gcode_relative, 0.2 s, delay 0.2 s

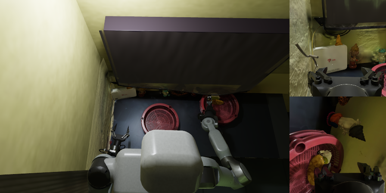R 547 -473 161, 82 -27 -50, 57 28 77, 72. L 298 208 204, 95 -16 -26, -16 -99 -1, 89. Camera 18 21 1540, 36 2 -93, 3 -100 -1

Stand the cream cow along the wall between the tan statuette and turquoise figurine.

T1 G91 G1 X-5.2 Y-6.7 Z-9.7 A4.6 B-0.2 C-2.2 S73.4
T2 G91 G1 X0.0 Y0.0 Z0.0 A0.0 B0.0 C0.0 S89.4
